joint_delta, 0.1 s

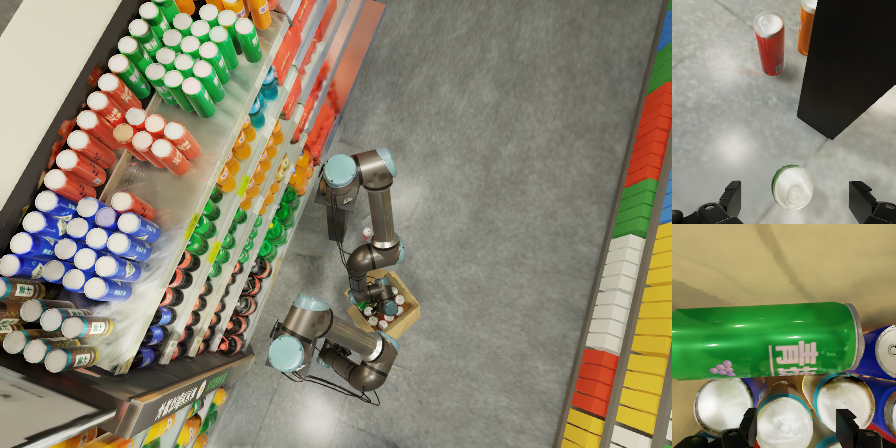R joints -150 49 22 -154 -94 -26, -337 30 174, 12 -8 -99, -55 -84 0, 65. L joints -101 42 76 -193 -106 -45, -169 295 236, 30 22 -93, 60 -80 0, 87. Camera -128 179 2610, 6 -21 -98, -96 -27 0

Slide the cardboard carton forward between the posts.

R499528454517499499501 L500500500500500500501
